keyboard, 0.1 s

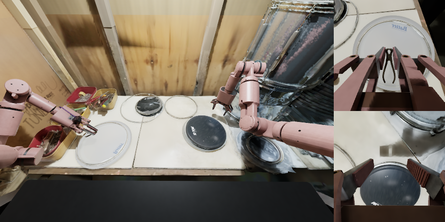R 355 561 529, 9 99 11, 74 1 -67, 71. L -421 557 364, 60 80 -8, -13 0 -99, 17. Base. Camera 643, 0 73 69, 100 0 0

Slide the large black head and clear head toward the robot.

L> d4 r5 s1 x4
